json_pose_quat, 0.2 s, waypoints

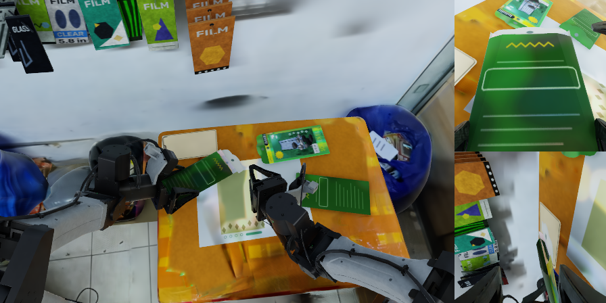R 314 -61 118, 84 37 -39, -42 -2 -91, 43. L 319 103 76, 28 -85 -45, -82 -46 35, 89. Camera 47 5 843, 41 0 -91, -1 -100 0
{"right": {"position": [0.314, -0.061, 0.118], "rotation": [0.481, -0.662, 0.509, -0.267], "gripper": 0.043}, "left": {"position": [0.319, 0.103, 0.076], "rotation": [0.386, 0.777, -0.348, 0.356], "gripper": 0.089}}

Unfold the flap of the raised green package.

{"right": {"position": [0.303, -0.091, 0.123], "rotation": [0.431, -0.726, 0.462, -0.271], "gripper": 0.049}, "left": {"position": [0.322, 0.115, 0.075], "rotation": [0.371, 0.780, -0.353, 0.361], "gripper": 0.085}}
